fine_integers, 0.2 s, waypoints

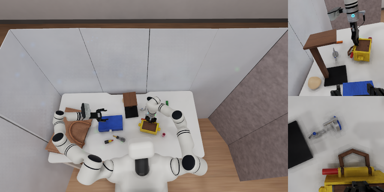R 386 -78 85, -4 1 -100, -27 -96 0, 16. L 403 259 195, 28 -76 -58, -96 -17 -24, 62. Camera -106 12 1395, 49 -3 -87, -3 -100 2
38626,-7789,8468,-31115,4279,597,1588,40303,25948,19541,18064,-17005,11427,6200

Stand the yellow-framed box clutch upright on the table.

38272,-7587,10073,-30712,3074,-348,0,40406,25599,19669,15122,-21098,12862,6200
